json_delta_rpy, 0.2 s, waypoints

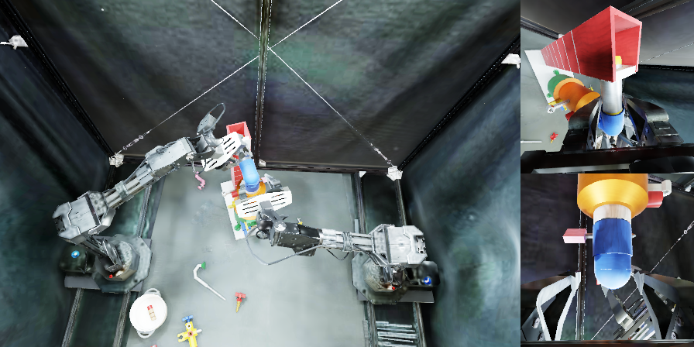R 186 3 385, 83 27 -48, -31 95 -1, 60. L 261 38 380, 35 -62 -70, 22 -67 71, 36. Camera -207 7 1226, 44 -2 -90, 4 -100 4

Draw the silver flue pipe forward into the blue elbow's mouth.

{"right": {"position": {"x": -18.9, "y": -2.7, "z": 18.5}, "rotation": {"roll": 1.5, "pitch": -0.5, "yaw": 1.0}, "grip": 1.00}, "left": {"position": {"x": 4.9, "y": 1.1, "z": 1.3}, "rotation": {"roll": -0.4, "pitch": -0.3, "yaw": 0.0}, "grip": 0.52}}
